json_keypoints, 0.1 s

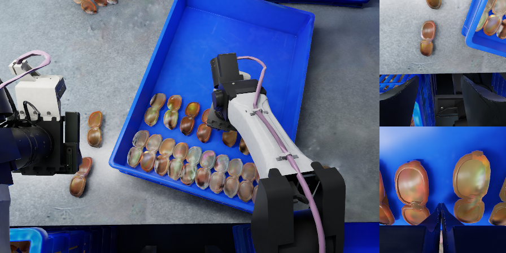R 399 -95 33, 25 -8 -97, -30 -95 0, 0. L 270 235 221, 37 -1 -93, -2 -100 0, 57. Camera 163 17 706, 33 -4 -94, -1 -100 4
{"right": {"points": [369.1, -85.5, 148.7, 401.7, -85.2, 32.8, 395.7, -104.3, 32.7]}, "left": {"points": [224.8, 236.2, 332.7, 268.9, 196.6, 221.6, 270.5, 273.2, 221.3]}}

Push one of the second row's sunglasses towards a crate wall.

{"right": {"points": [369.4, -84.0, 143.5, 401.8, -83.5, 27.5, 395.8, -102.6, 27.5]}, "left": {"points": [223.6, 253.7, 302.2, 263.7, 211.2, 190.8, 271.1, 286.6, 190.4]}}
